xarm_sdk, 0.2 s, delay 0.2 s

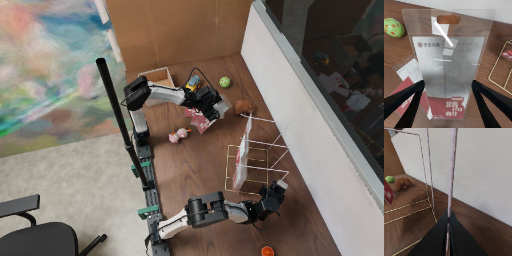R 568 -175 149, 78 61 -16, 62 -79 -1, 3. L 407 281 130, 61 12 -78, 22 -97 3, 82. Camera 101 -458 1240, 13 51 -85, 97 -24 0
right.set_servo_cartesian([568.4, -175.0, 148.5, -174.7, -80.7, 32.8])
right.set_gripper_position(28)
left.set_servo_cartesian([407.5, 280.8, 129.6, 178.1, -38.7, 14.1])
left.set_gripper_position(768)

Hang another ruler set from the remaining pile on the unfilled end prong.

right.set_servo_cartesian([568.4, -175.0, 148.8, -174.8, -80.8, 32.9])
right.set_gripper_position(0)
left.set_servo_cartesian([403.9, 227.2, 182.5, 180.0, -58.5, 0.1])
left.set_gripper_position(668)
